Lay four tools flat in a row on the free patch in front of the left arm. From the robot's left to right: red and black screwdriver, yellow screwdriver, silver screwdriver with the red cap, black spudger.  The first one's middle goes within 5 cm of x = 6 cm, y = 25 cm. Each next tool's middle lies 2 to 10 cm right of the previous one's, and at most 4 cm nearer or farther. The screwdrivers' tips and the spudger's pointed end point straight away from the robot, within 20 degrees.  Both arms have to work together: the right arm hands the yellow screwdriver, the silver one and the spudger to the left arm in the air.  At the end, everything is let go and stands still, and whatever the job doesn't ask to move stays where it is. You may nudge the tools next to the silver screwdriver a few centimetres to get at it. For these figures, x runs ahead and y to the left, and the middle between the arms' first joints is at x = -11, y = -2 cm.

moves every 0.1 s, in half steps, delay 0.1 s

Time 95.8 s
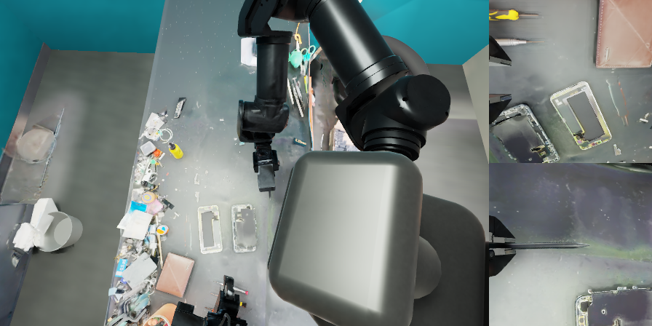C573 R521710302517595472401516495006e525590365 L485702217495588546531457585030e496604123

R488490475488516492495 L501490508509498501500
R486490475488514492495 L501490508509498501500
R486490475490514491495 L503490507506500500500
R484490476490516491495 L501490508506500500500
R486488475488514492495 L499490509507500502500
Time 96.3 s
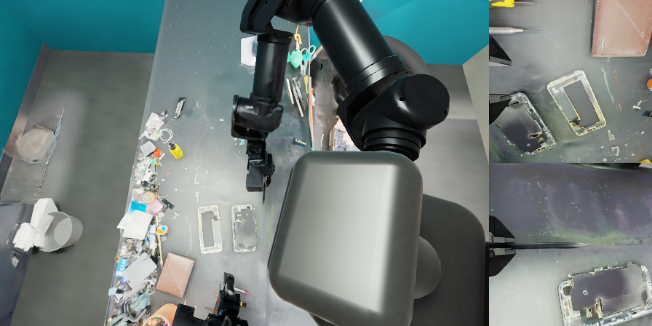C573 R517708295520590461403524505006e527592366 L486700220494585553530451582030e497603122

R486490475488514492495 L499490509507500502500
R488490475490516491495 L501490508507500502500
R489490477490516491495 L501490508507500502500
R486490475488514492495 L501490508509500501500
R486490475487514490495 L501490508509500501500
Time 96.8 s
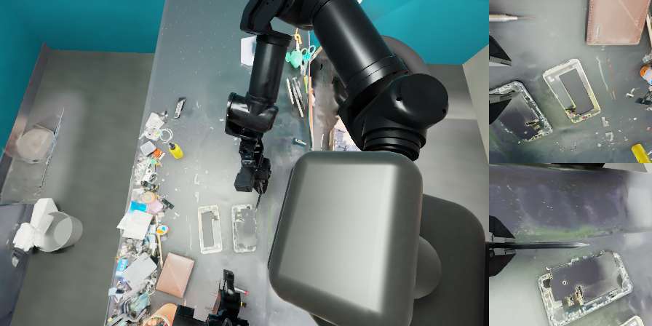C573 R514705289521584449407533515006e528595366 L486697223493581559531446578030e497602122

R488488475489514489495 L500492506506500500500
R489490477490514491495 L501492508506500500500
R486490475488514492495 L499490509507498502500
R488490475490514491495 L501490508507498502500
R488488475490516491495 L504490509509500501500
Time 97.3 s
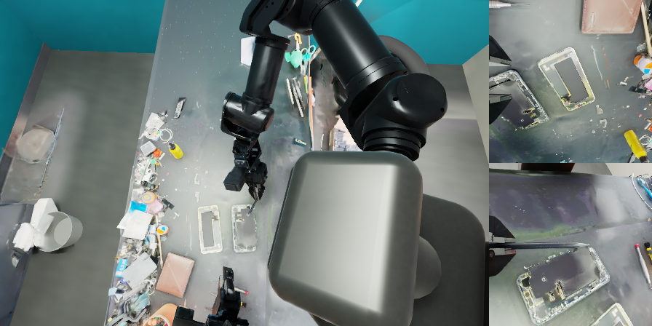C573 R511703283521576438412542523006e528597366 L485695225492576564531441574030e498601122

R488488475488514492495 L501490508507500502500
R486490475488514492495 L500492506506500500500
R486490475489514489495 L501490508509500501500
R488490475489514489495 L499490509507500502500
R488490475488514492495 L500492506506500500500
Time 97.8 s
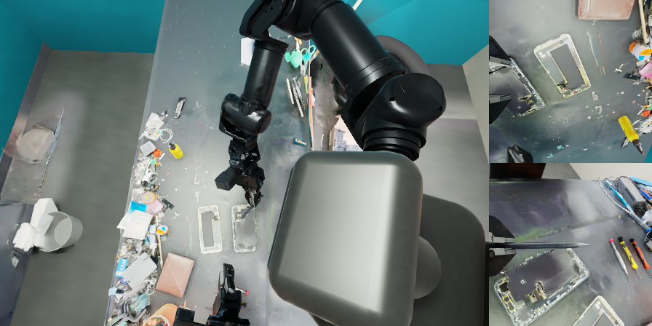C573 R508700276518568429420552529006e528600366 L486692228491571570532435569030e498601122

R490490474488514492495 L501490508507500502505
R490488474489514489495 L499492509507498502505
R488488475489514489495 L502490510508500499500
R487488473488514492495 L502490510508500499500
R488490475488514492495 L499492509507500502500
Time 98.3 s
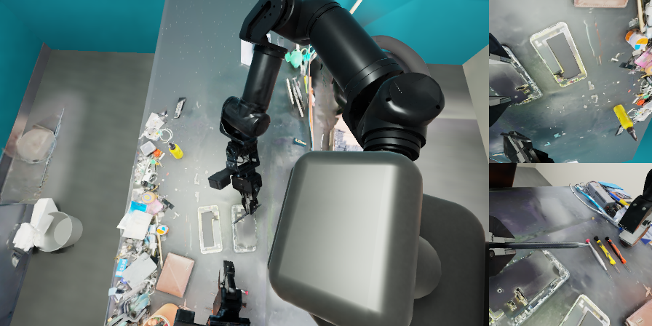C573 R505697270513559420428561533006e528603365 L486690230491566575532431565035e498601122

R490490474487514490495 L501492508507500502500
R487490473489514489495 L502492510507500502500
R490488474490512491495 L502492510507500502500
R488488475488512492495 L502490510508500499500
R488488475487514490495 L500490511508498499500
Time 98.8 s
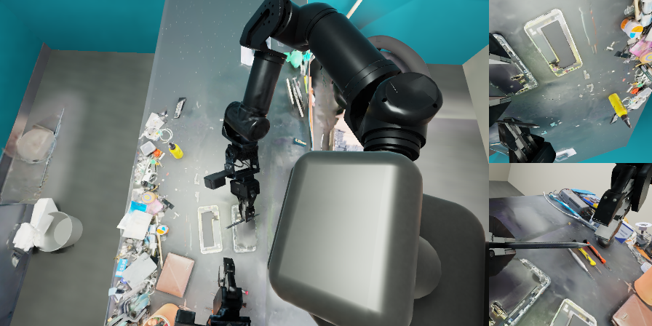C573 R501694263508550414438570535006e528607364 L486687233490560579533427559035e498602122

R490488474487514490495 L498490512507498502500
R490490474490514491495 L502490510507500502500
R489488477490514491495 L503486514509500501500
R490484476487516490495 L503484518509500501500
R489482477487516488495 L502482521509500501500
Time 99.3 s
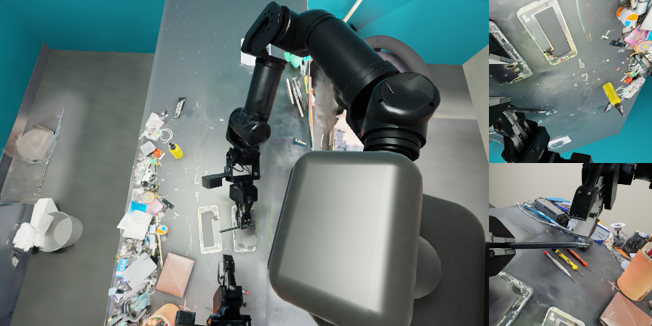C573 R498691257499540409449578535006e528611363 L486684236489554583534423554035e498603122

R495486481490512491495 L502484516508500499500
R493484481488512492495 L502482516509500501500
R492480480487516490495 L500480522509500501500
R491478478487516488495 L503478523509500501500
R496484484490512491495 L500484517507500502500
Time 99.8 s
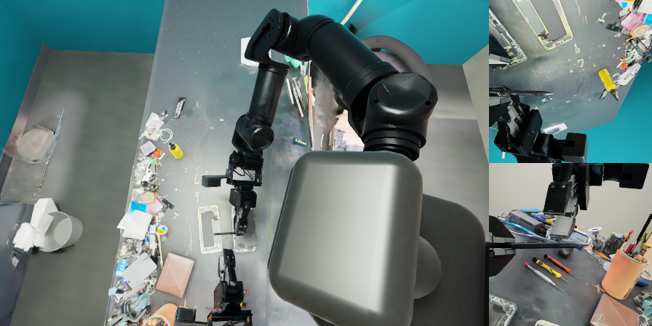C573 R495687252490531405461586532006e530614362 L486680240489548587534419549035e498604122

R497488488491510495495 L499486513506500500500
R495488487491510493495 L499486513506500500500
R497492493494506496495 L497490510
R500494496 L498494505
R501494497 L499496503
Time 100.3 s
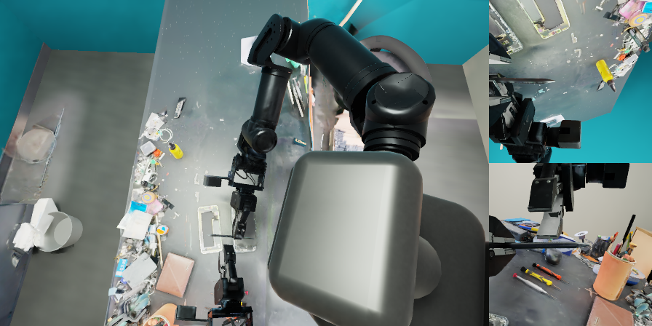C573 R494685250484526405467590530006e531616362 L486678243489544589534417545035e498606123

R499496498 L499496503
hold
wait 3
L498506512
L495510521
L497508519
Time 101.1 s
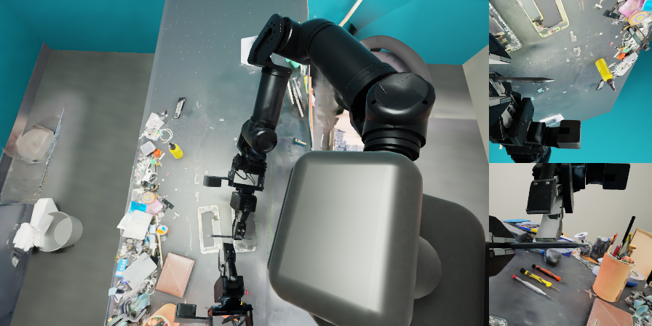C573 R494685250484525405467590529006e531616362 L486678245489544589534417545035e497607124

L497510519
L495514521
L495514526
L497510519
L497508514500500500485
